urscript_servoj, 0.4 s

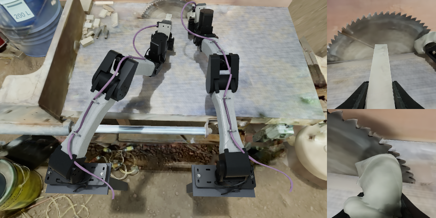R joints 4 175 147 7 -5 -2, 751 -189 28, 92 14 -36, 15 -99 0, 33. L joints -29 162 112 44 -20 0, 644 -42 60, 98 -16 -10, -16 -99 -4, 23. Camera -63 -41 726, 41 0 -91, 2 -100 0
servoj([0.0642, 3.0482, 2.5629, 0.1195, -0.0787, -0.0289]) # right
rq_move(162) # right
servoj([-0.5005, 2.8329, 1.9519, 0.7661, -0.3480, 0.0031]) # left
rq_move(189) # left

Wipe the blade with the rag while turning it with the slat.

rq_move(255) # right
servoj([-0.5012, 2.7164, 1.7343, 0.9721, -0.3557, 0.0052]) # left
rq_move(255) # left
